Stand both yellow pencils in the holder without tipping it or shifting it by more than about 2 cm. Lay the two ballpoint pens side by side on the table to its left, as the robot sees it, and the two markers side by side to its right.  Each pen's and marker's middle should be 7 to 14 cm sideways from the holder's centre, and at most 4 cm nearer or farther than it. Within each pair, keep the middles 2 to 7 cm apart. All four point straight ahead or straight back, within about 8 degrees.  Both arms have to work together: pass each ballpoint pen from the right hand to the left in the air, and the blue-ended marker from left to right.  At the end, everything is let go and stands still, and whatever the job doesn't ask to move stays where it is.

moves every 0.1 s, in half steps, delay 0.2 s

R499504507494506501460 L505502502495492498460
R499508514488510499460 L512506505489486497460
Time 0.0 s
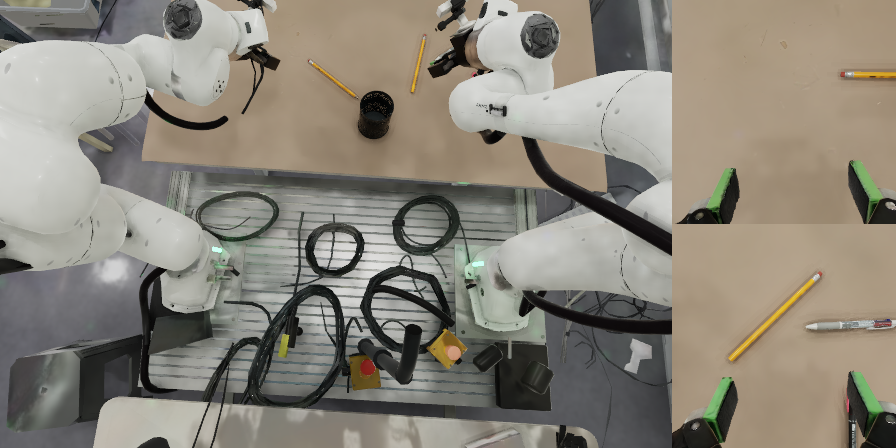C577 R570718400483584551582483555080e612611275 L457723406519587545583510445080e408612287

R495514532477520499460 L525510512478472496460
R492520543468530499464 L534512516469460494462
R490524553462532498473 L540512519462456493471
R491524555462534498482 L540514519461454491479
R492524552461534499492 L539516518461452491487
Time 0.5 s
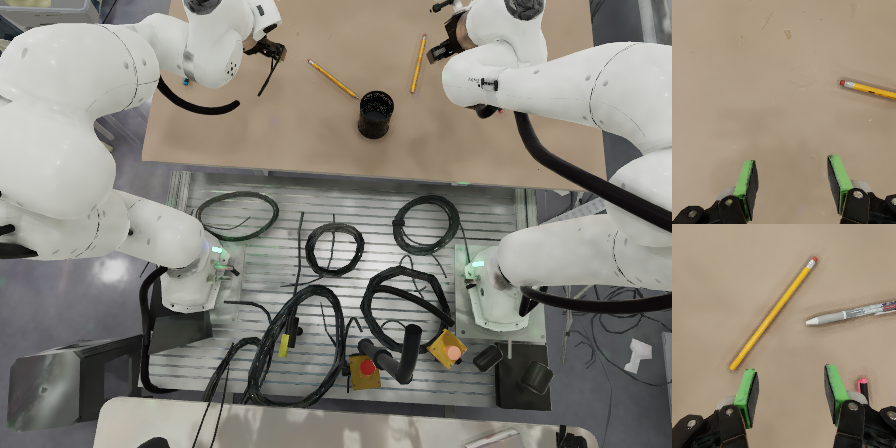C577 R569723408491594533592495540040e608613287 L464726408513595530596496471046e413612295

R490522553461534499500 L543514516462452493495
R488522554461534499500 L543512516461454491500
R488524554462534500500 L542512518463452490500
R489522551462534500500 L542514518463452490500
R489520551462534500500 L543514516461454491500
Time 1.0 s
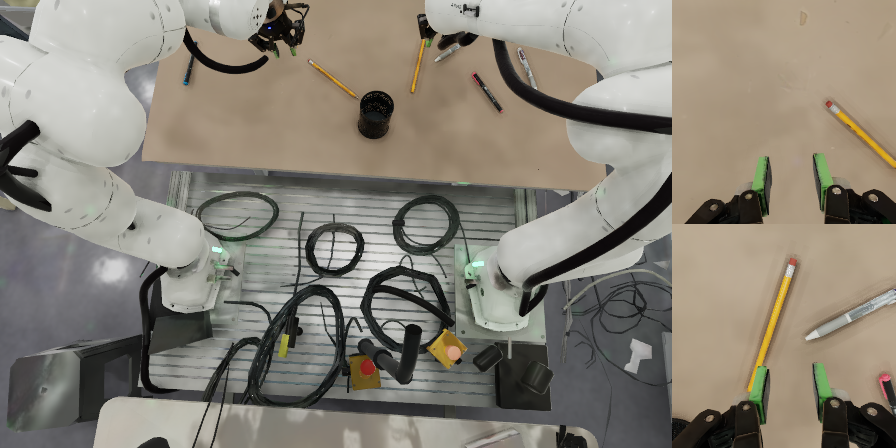C577 R567730420497600500600503508032e604622314 L474731411514599501597486520032e419616312

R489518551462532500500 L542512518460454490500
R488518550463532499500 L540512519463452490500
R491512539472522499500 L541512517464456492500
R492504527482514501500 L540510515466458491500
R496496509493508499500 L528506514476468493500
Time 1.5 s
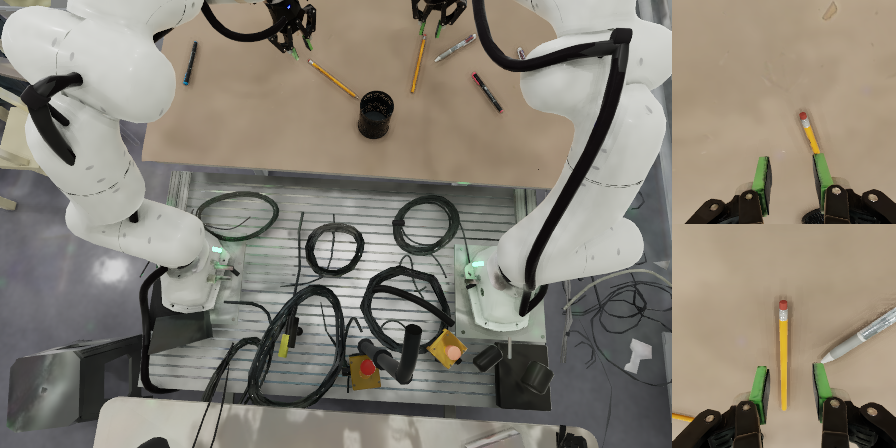C577 R565737432493595469598501479032e601639337 L485735415527593476577494563032e423624329

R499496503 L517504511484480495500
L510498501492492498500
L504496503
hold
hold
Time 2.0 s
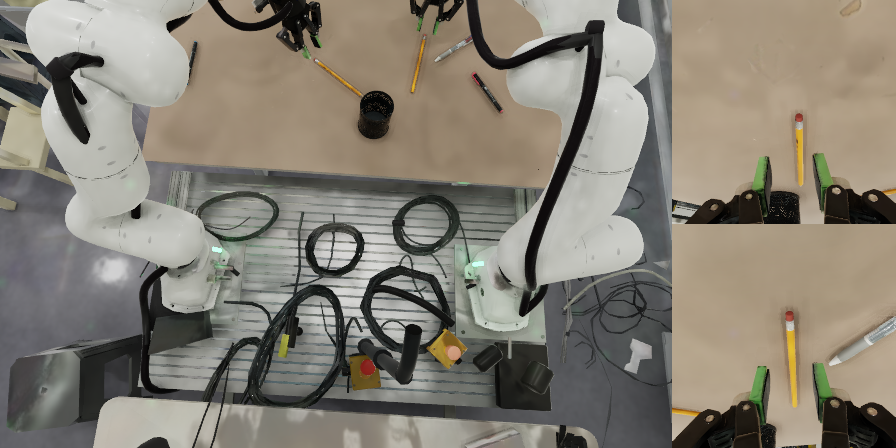C577 R564737433492594466597500476032e600646343 L489737417535588469566501575032e424629336

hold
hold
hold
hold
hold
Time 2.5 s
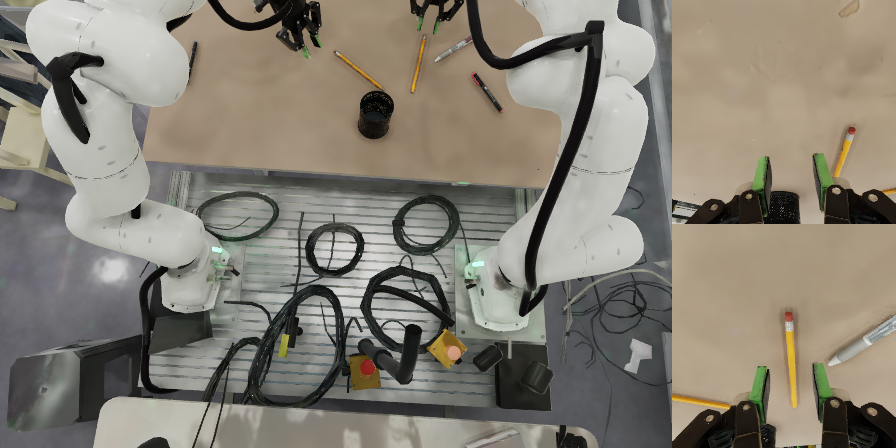C577 R564737433492594466597500476032e600646343 L489736417535588469566500575032e424629336

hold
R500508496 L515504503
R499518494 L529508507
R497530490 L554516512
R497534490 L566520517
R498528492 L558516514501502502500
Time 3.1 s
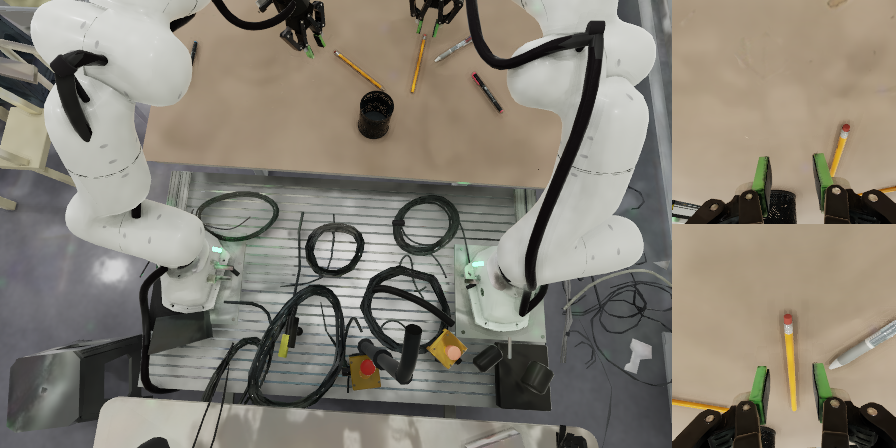C577 R564740432492594466597500476032e600646342 L494738418536588468566500575032e426631338

R499520494 L544518510
R499512494 L535518506
R497512495 L532520505
R498508496 L526516506
R499508498 L516514500
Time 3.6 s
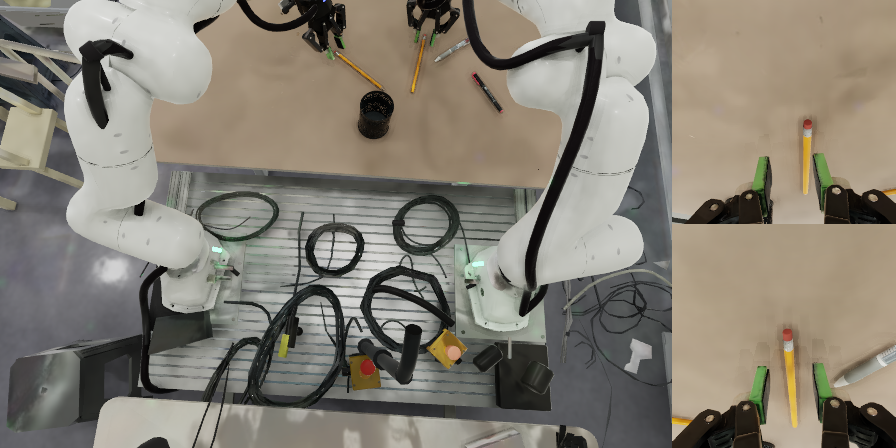C577 R564745430492594466597499476032e600645342 L506742420535588468567500574032e431636342

R499506498 L511514499
R499508498 L510516497
R497504499 L506510499
R497504499 L504510500
R497504499 L506510499
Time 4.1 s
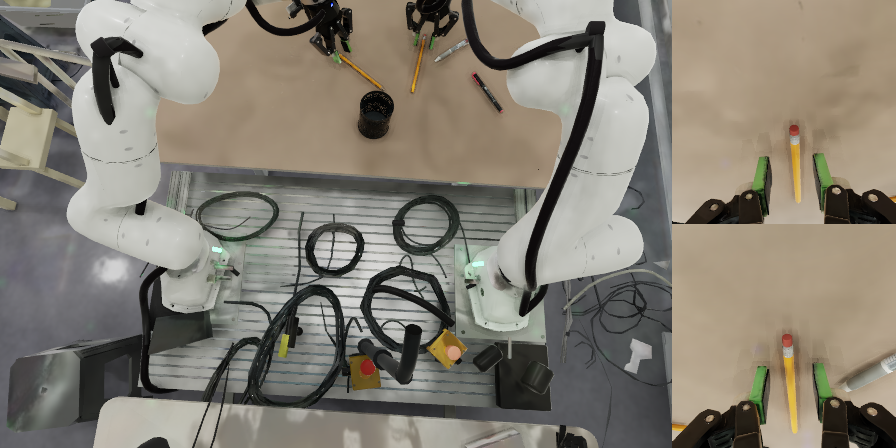C577 R564747429492594466597499476032e600645342 L509745419535588468567501574032e433638344

R499506498 L508512498
R499504498 L508510498
R497502499501500502468 L504506500
R497502499501500502468 L502506499
R499502498498498501470 L502506499500500500468
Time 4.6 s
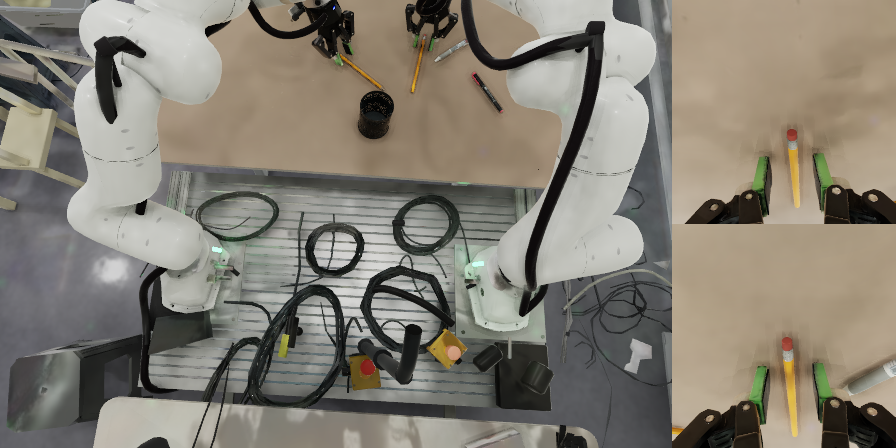C577 R564748429492594467597499476030e600645342 L510747419535588468567501574032e433639344

R500502500498498501480 L504506500500500500468
R498500501500500500489 L504504500500500500470
R498502501500500500494 L503502501502500499479
R498502501500500500494 L503502501502500499487
R500502500500500500494 L503502501500500500494
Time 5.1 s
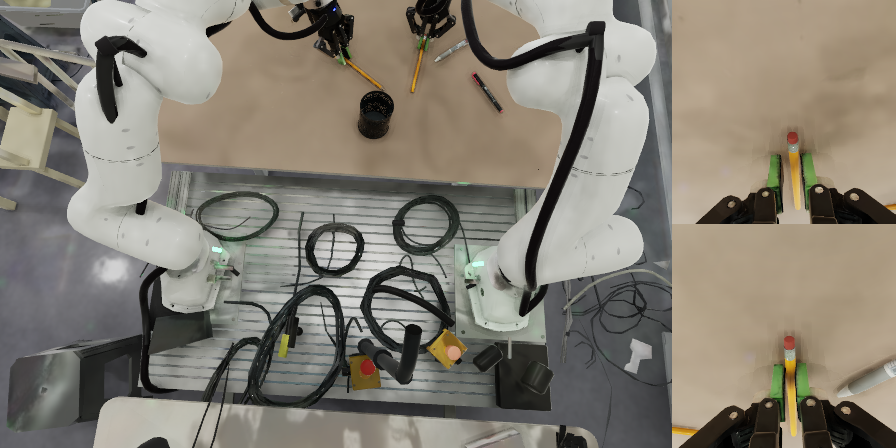C577 R564748429492594466597499476006e600645342 L510747419535588468567501574006e433639344

L502502499500500500494
L500502500500500500494
hold
R500490500 L500490500
R498478501 L497476499
R491444491504496503494 L491446496506506499495
R481418481509490504494 L484426491512514501495
R465406460521478509494 L474428482523528501495
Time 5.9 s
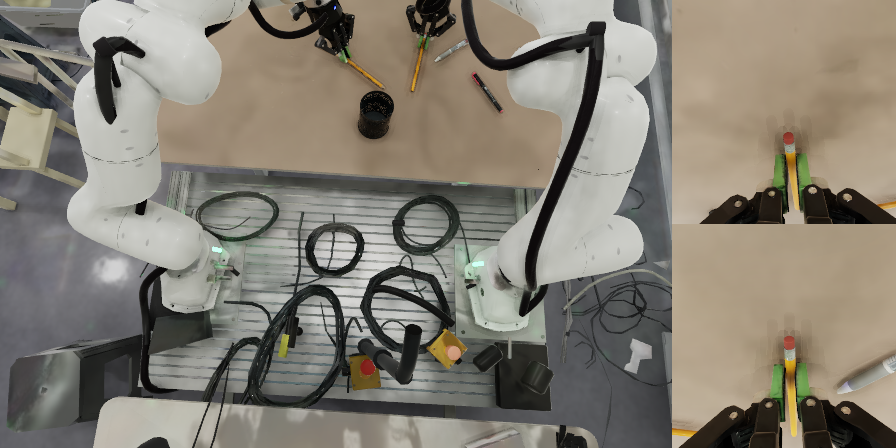C577 R563744429492594467597500477006e600641338 L510743419535588469568498573006e432636341

R454412450529470512494 L471442479534538500495
R445420436536466512494 L471454475539544497495
R441420434537464514494 L472456470542548498495
R438422431537464514494 L473454462542548498495
R440422432537464514494 L474450457544548497495
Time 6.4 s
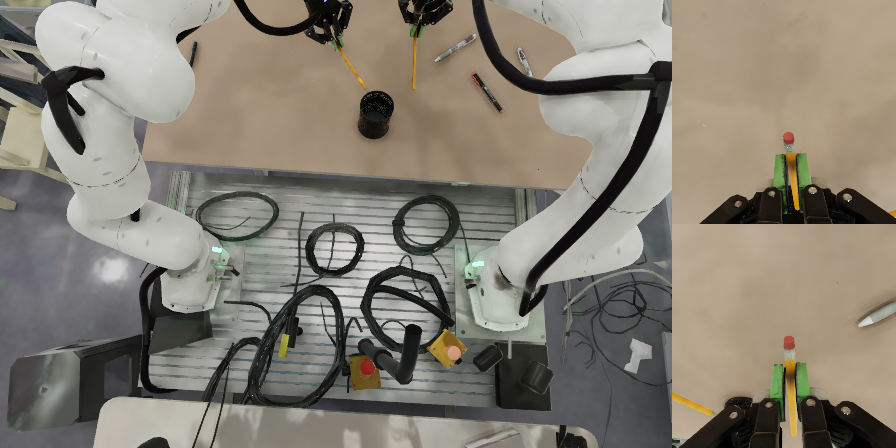C577 R550720417488599491599512507006e602623316 L504727414528595486589480541006e427624326

R437422434538462516494 L478448451544548497495
R438424431538462516494 L481448449542546498495
R435430431537462514494 L486450449542546498495
R430432429537464514494 L485450451544548497495
R427442433535464515494 L486448449543548495495
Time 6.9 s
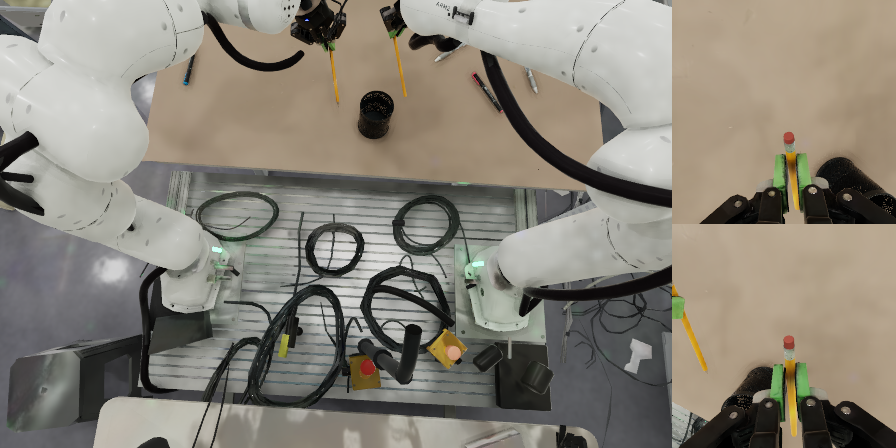C577 R533699401474595519587515546006e605612287 L500713402529595511595472487006e418614301

R433452434537462514494 L487448446541548496495
R441470446535464515494 L489448447541548496495
R447480452533466514494 L490448448541548496495
R468492470524476510494 L491452450538546495495
R479494482515484508494 L492454452537544496495
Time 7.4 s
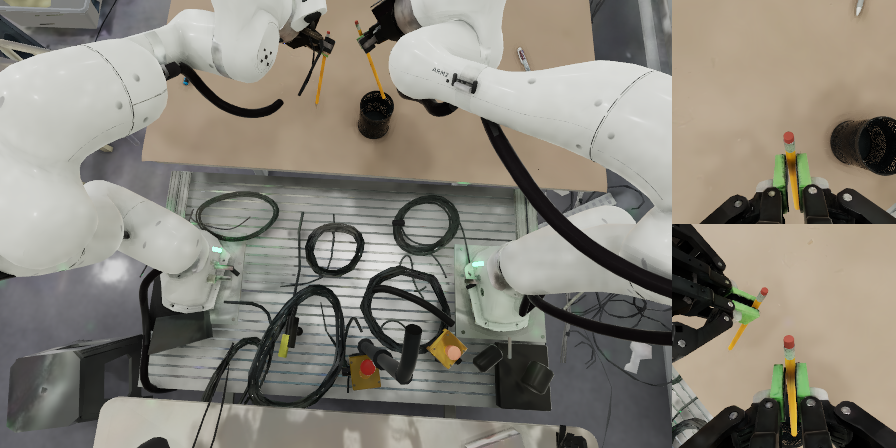C577 R515688386453581536565504576006e610611270 L497699389542585531576486437006e407612278

R493496492508492502494 L494468464527532495495
R498498496 L496478475518520495495
L498492492508510498495
L501496497
hold
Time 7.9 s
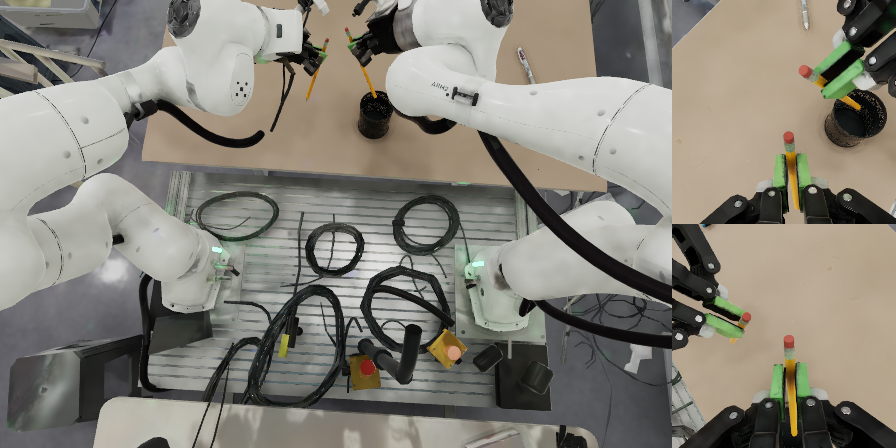C577 R513687384448577538559500580006e612611269 L496692381552577537557501418006e395615269

hold
hold
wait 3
R503512496
R505524493
R510548490
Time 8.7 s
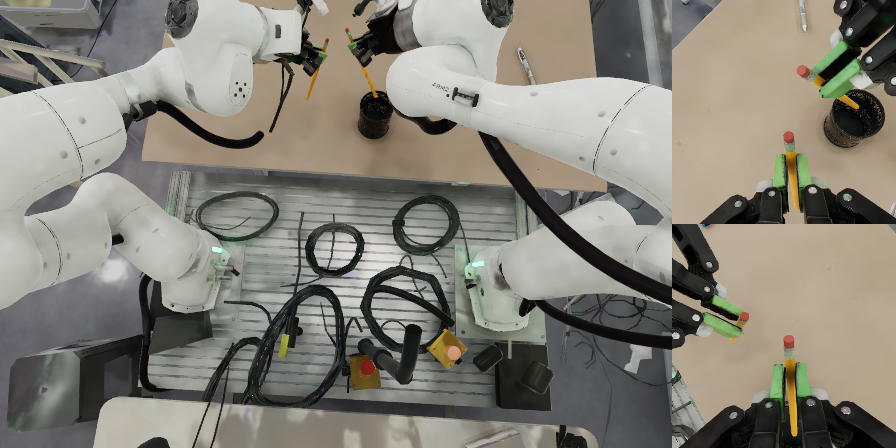C577 R513688383449577538559500581006e612611269 L496692381553577537557500418006e394615269

R511562487
R515572490
R513568491
R511562492
R510558493
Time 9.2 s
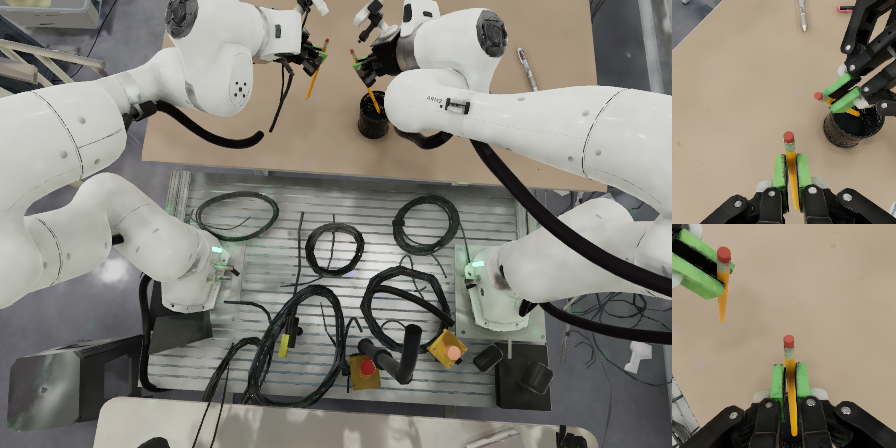C577 R517703380449577538559500580006e612611272 L496692381553577537557500418006e394615269

R508546493
R507538496
R504524498
R503518501
R501508502501500502522
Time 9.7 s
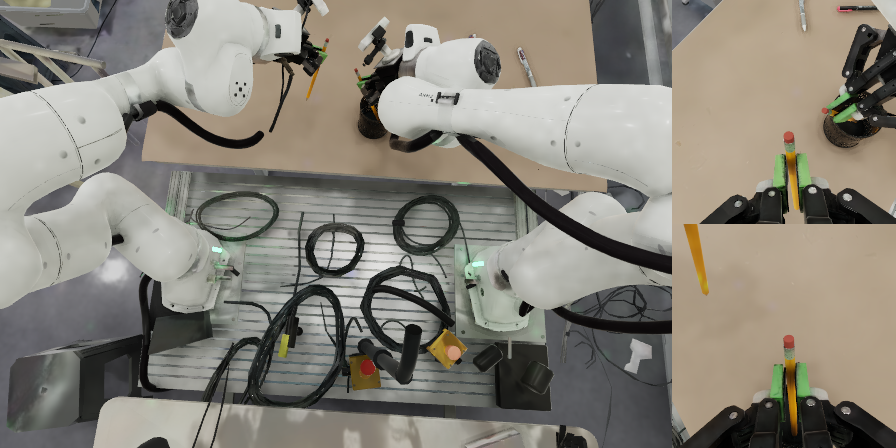C577 R519714378449577538559500580006e611611278 L496692381553577537557500418006e394615269

R501504502500500500522
R498502501500500500521
R498502501500500500512
hold
hold
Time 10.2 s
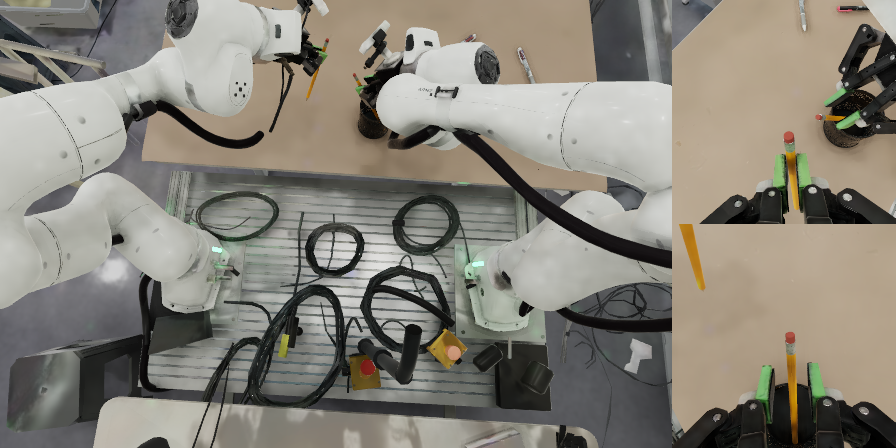C577 R519716378448577538559500581026e610611279 L496692381553577537557500418006e394615269

hold
hold
hold
hold
R507494496
R512486493
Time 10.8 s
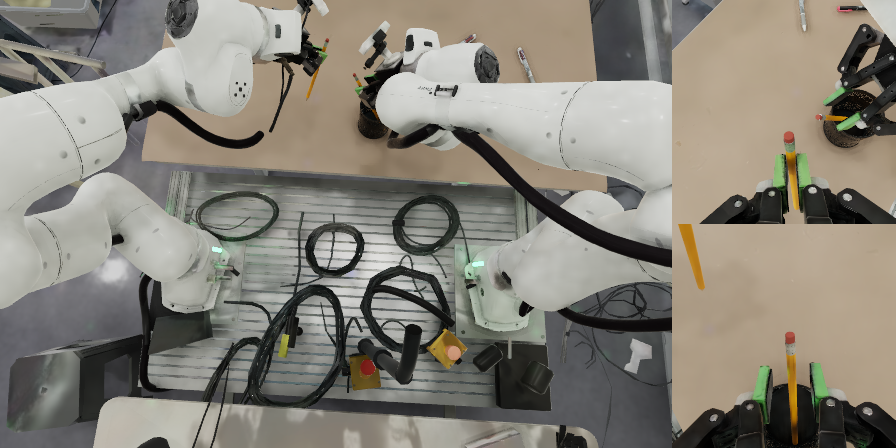C577 R519716378448577538559500581028e611611278 L496692381553577537557500418006e394615269

R537480489496502497500 L512496498502500499495
R555480484495504496500 L524492494503500496495
R586498490491508491500 L557484487505498493495
R598512497487512489500 L582480483508498489495
R616530508483516486500 L608480478509500488495
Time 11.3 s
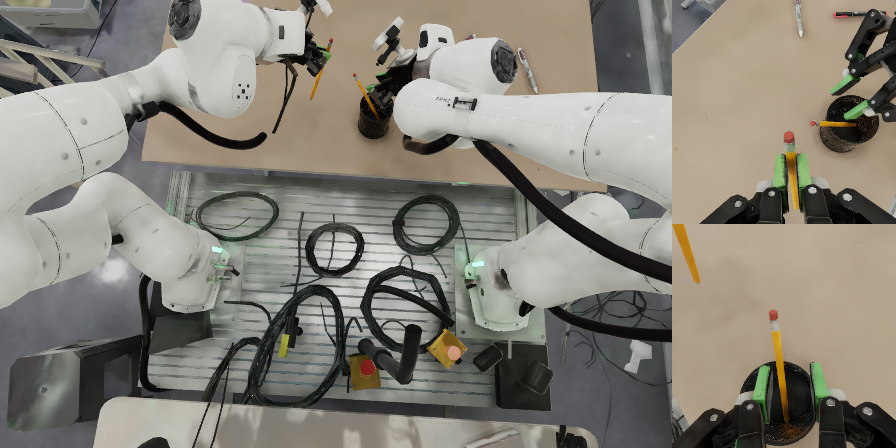C577 R530712376451579537562501578028e615611271 L501690380555575538557500418006e396615271

R619532510485516485500 L615484477509500488495
R620536508485516485500 L606492477508498486495
R621536509482516484500 L593496479508498486495
R622534511482516484500 L562518485507500492495
R623534513485516485500 L543532488505500493495
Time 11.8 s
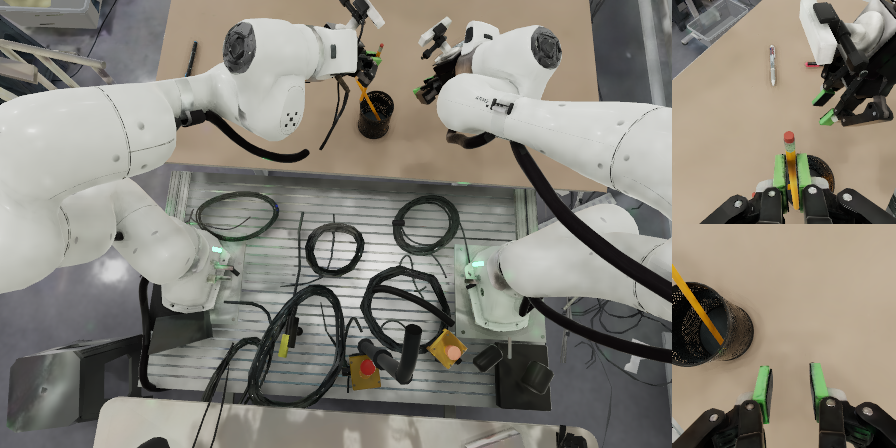C577 R561721379466589531573504568028e617612263 L528686373563565543557500418006e406612279

R622536511485516485500 L517550493
R621538509482516484500 L502560492
R620536512482516484500 L492566493
R617534514483516486500 L490562494
R601530509485516485500 L493556495
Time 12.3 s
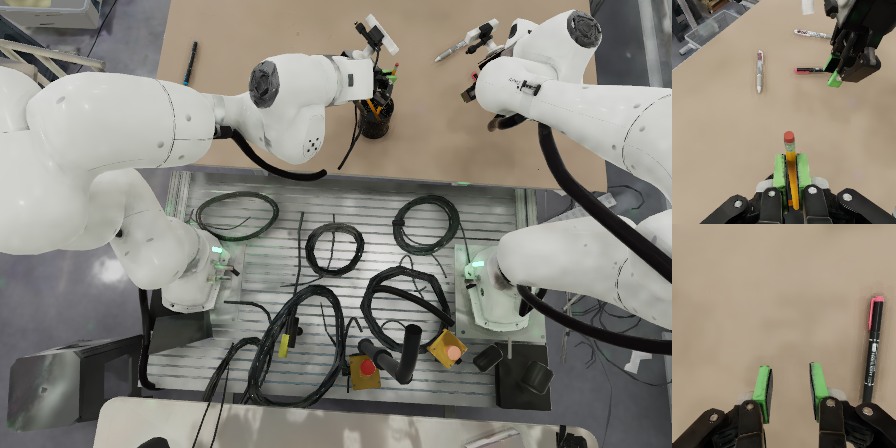C577 R589730382480595523582503557028e614612265 L533697371565562545557500418006e413612289

R584524509485514485500 L494548497
R552514504490510490500 L495538496
R533510502492508493500 L495534496
R512504498495504496500 L498522496
R505500497 L501512497
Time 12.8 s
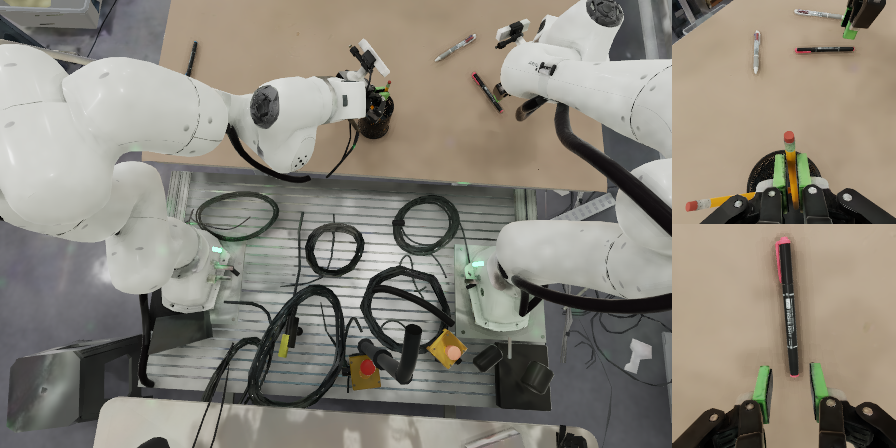C577 R611736385492599514588501547028e612611275 L531710370564562545557500418006e418612297

L501504497500500500523
L501502497500500500523
L501502497500500500522
L501502497500500500514
L499502498500500500506
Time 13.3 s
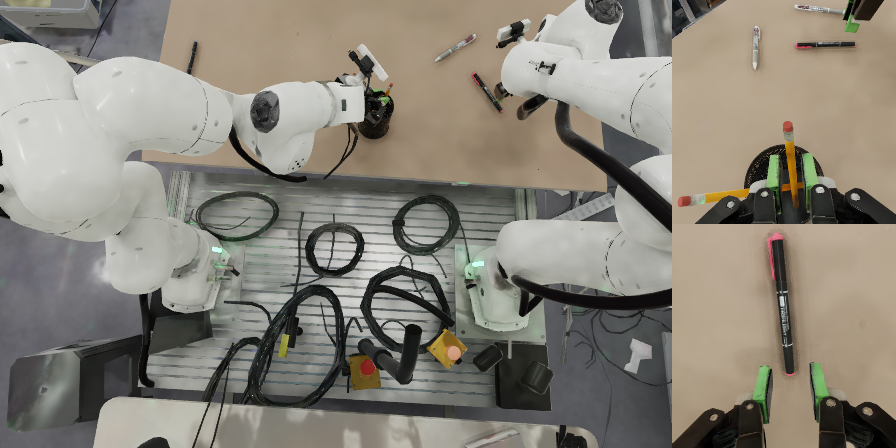C577 R611736385493599512589500546028e612611276 L531713369564562545557500418018e420613298

L501500497
L502500499
hold
hold
hold
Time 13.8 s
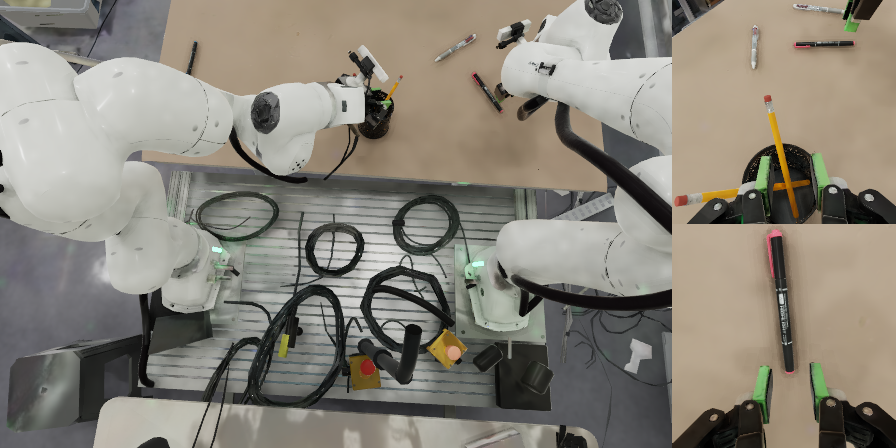C577 R612736384494599512589500546028e612611276 L531713369564562545557500418029e419613297

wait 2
R500510500 L489492497
R499518498500498500500 L479484491
R497534499500496500500 L451482493495496503500
R498544501501494502500 L431486499488494507500
R497540504 L409500524480488513500
R497530504 L400514543475486516500
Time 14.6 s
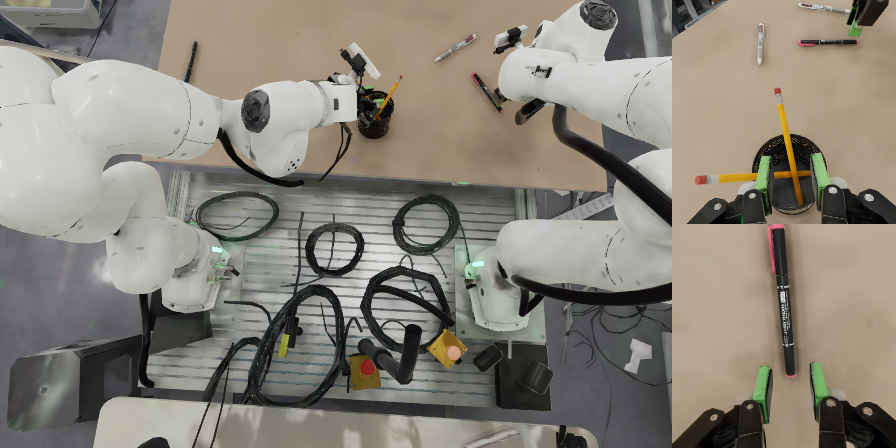C577 R612741384494599511588500547028e612611278 L525711369563563545559499419029e413612295

R496516505 L394524555472484520500
R496514502 L394524557471484518500
R499510503 L390524557471484518500
R499508503 L392524556473484517500
R497506504 L394524557471484518500
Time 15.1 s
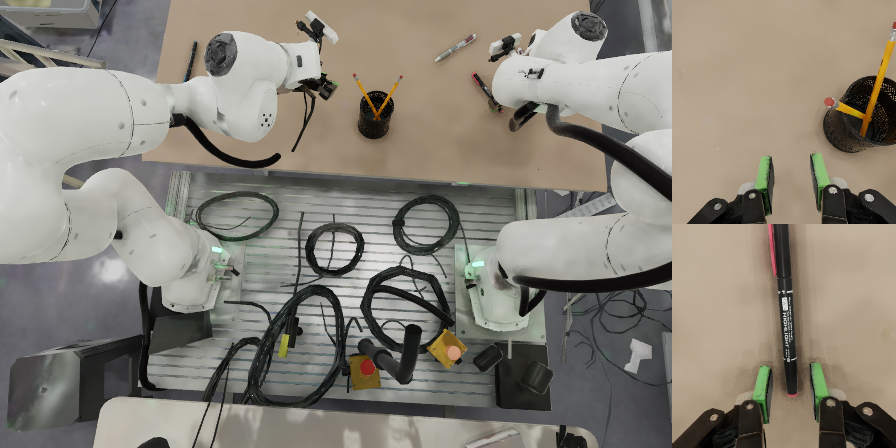C577 R611747384493599512588500548028e613611284 L494716383544583534572490431029e403612285

R499506503 L394524560471484518500
R499506503500498500472 L393524563471484518500
R499504503500498500472 L394526560471482518500
R499504503500500500475 L393524558471482518500
R499502503501500502484 L394522560471484518500
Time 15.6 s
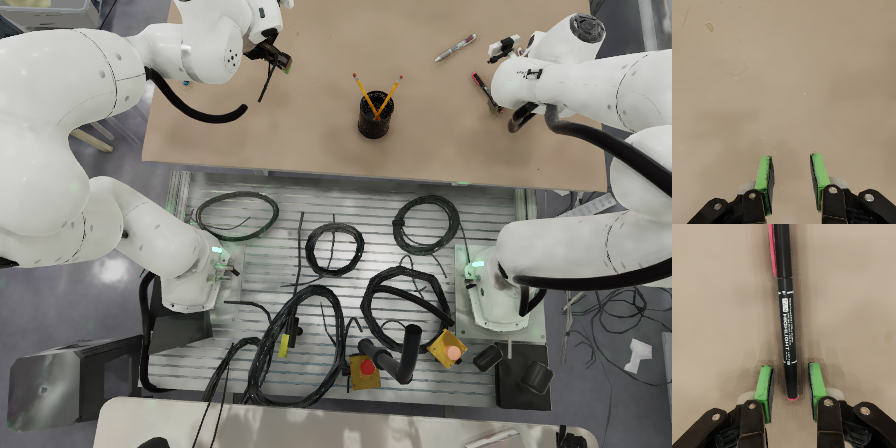C577 R611748384493599511587500549016e613611285 L465723399526595517584486447029e406612291

R499502503500500500490 L392522561471484518500
R499502503500500500490 L395522562471484518500
R499502503500500500490 L395522562473484517500
L395522562472484515500
L394522560470484516500
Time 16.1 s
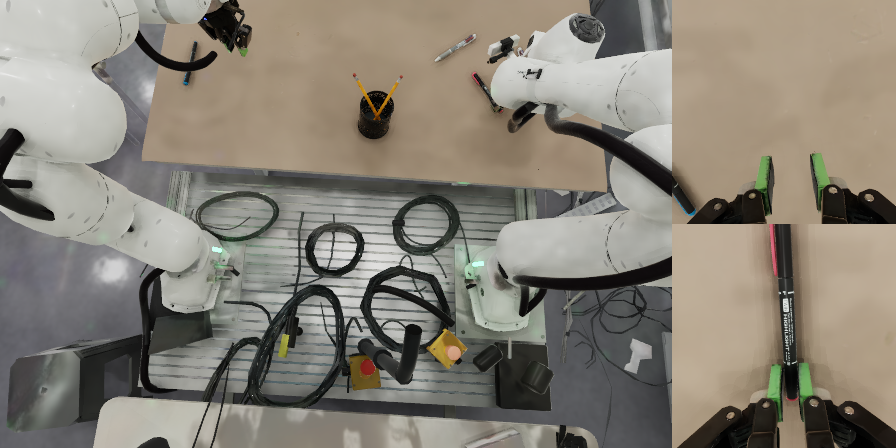C577 R611748384493599512587500549010e613611285 L436730414509599494593489465029e412616311

L396520561469484519500
L413516554471484518500
L425510545473484517500
L452504528477488512500
L471500518482490510500
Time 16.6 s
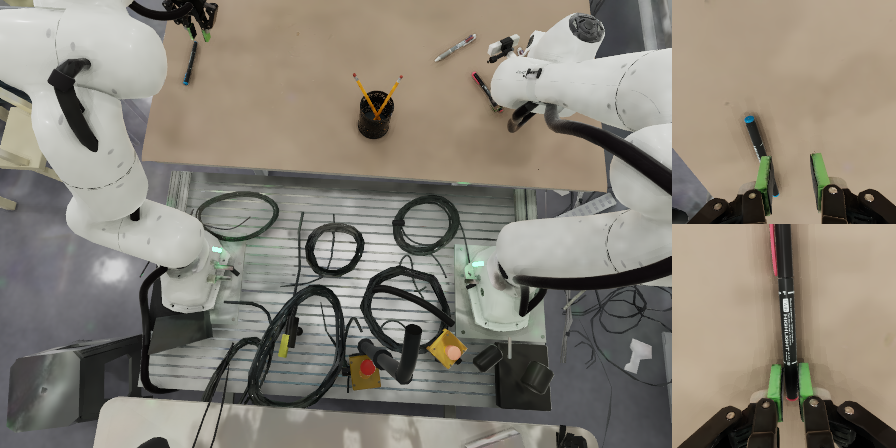C577 R611748384493599512587500549010e613611285 L411736428497595470598497482029e416626334

L492496507493496504500
L496494502
L501494497
L501496497
hold
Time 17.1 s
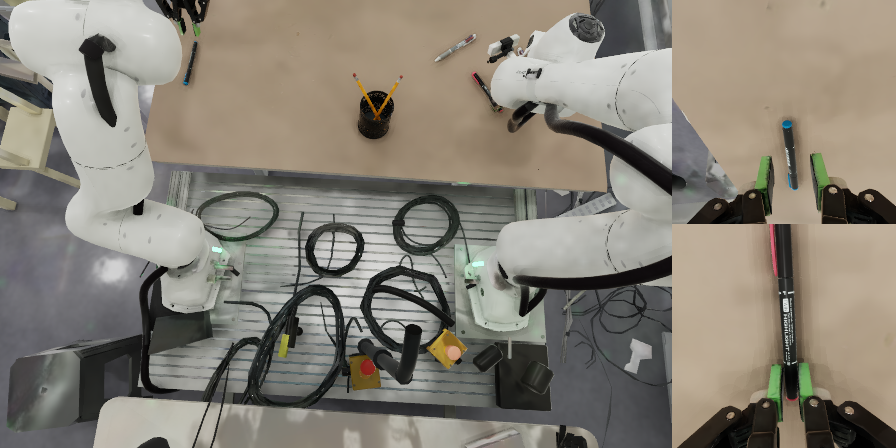C577 R611748384493599512587500549010e613611285 L407737431495593463599500486029e417633343

hold
R499490498 L501508497
R497478499 L498516496
R487458493500504500490 L497532495500498500500
R477446487500506500490 L497540495
R451456472500512500490 L499536494
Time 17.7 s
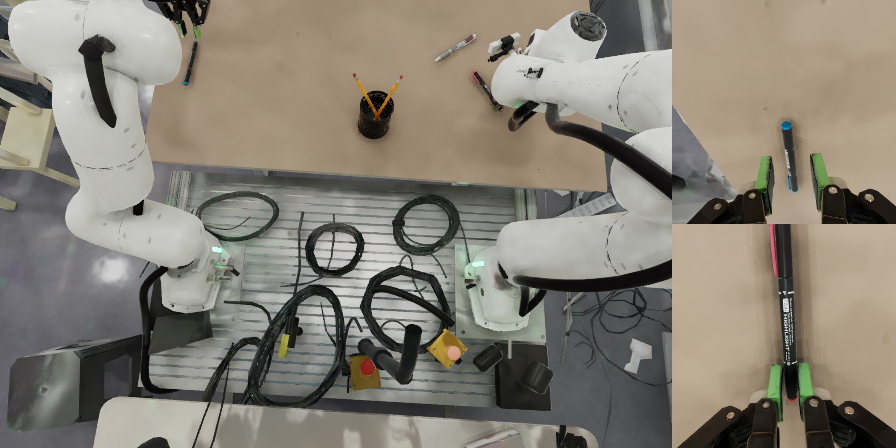C577 R610744384493599512588501547010e612611281 L406740430495593463599500486029e417633343

R433474461500520500490 L500526496
R409492449501524497490 L501514497
R397498444502526499490 L501512497
R389502442502528499490 L502510499
R391502441500528500490 L502508499
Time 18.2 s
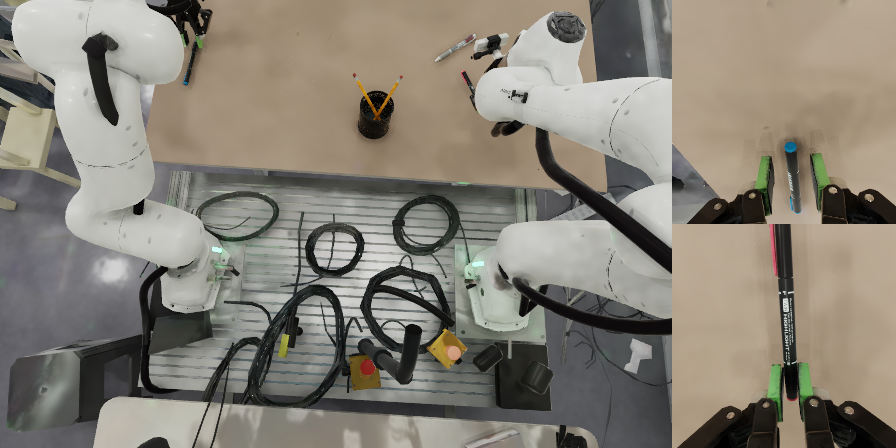C577 R591738374496599513595500531010e609612268 L406746428495593462599500487029e417634344

R389502442500526500490 L503506501
R391502441500526500490 L503504501
R399504443501526497490 L503504501500498500472
R406506449501526497490 L503504501500498500472
R428512464500522500490 L503502501500500500474
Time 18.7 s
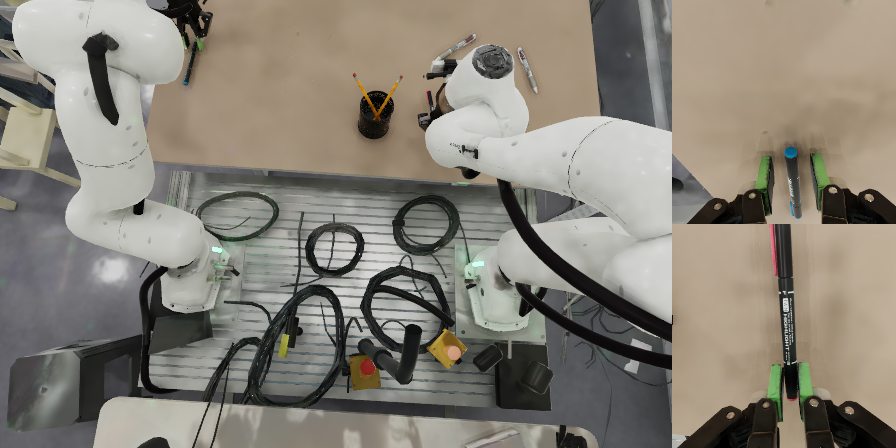C577 R562740359499599514600500507010e605613261 L406747428495593462599500487027e417634344

R447522474500516500490 L501502502500500500482
R476528490500508500490 L501500502500500500490
R490526499 L501500502500500500491
R502518504 L501500502500500500491
R501512502
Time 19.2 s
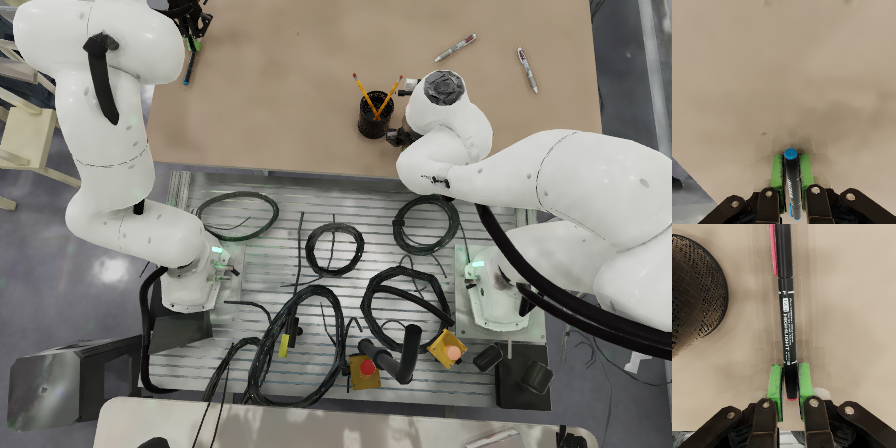C577 R550745353500599514600500495010e601613263 L406747428495593462599501487009e418634344

R500506500
R502504499
R503504501500502500514
R503502501500502500513
R501502502502500499513
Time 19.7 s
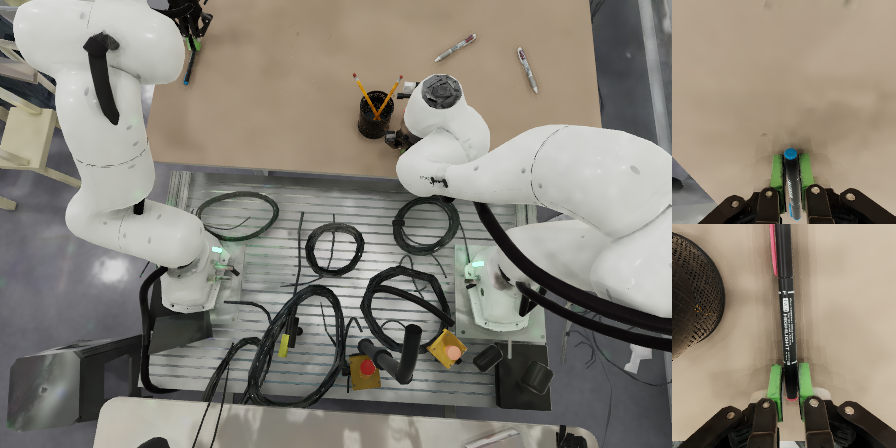C577 R549747352500599513600500495010e601613266 L406747428494593463599501487009e418634344

R501500502502500499506
hold
R504500503
hold
hold
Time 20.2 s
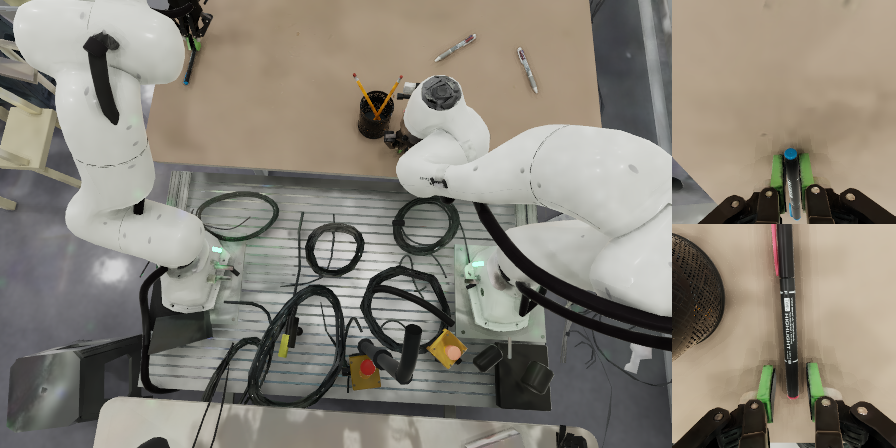C577 R549747352500599514600501495023e600613266 L406747428495593462599501487009e418634344

hold
hold
R500482500 L502484499
R500464500 L502468499
R499424510500498500508 L520448498500496500492
R495398521498496501508 L535440497500494500492
